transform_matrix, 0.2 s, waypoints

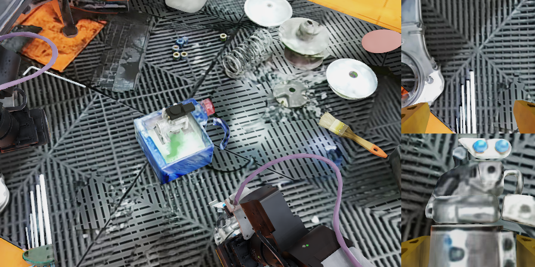R 261 -143 74, 39 24 -89, 49 -87 -3, 65. L 419 269 192, 38 11 -92, 26 -97 -1, 73. Camera 5 -12 854, 54 -7 -84, -4 -100 5
right matrix: 0.783 0.487 0.388 0.261 0.422 -0.873 0.245 -0.143 0.458 -0.028 -0.889 0.074; gripper: 0.065
left matrix: 0.888 0.257 0.381 0.419 0.234 -0.966 0.107 0.269 0.395 -0.006 -0.918 0.192; gripper: 0.073

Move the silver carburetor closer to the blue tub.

right matrix: 0.750 0.435 0.497 0.274 0.359 -0.900 0.246 -0.140 0.555 -0.006 -0.832 0.071; gripper: 0.024
left matrix: 0.889 0.256 0.380 0.419 0.234 -0.967 0.105 0.268 0.394 -0.005 -0.919 0.193
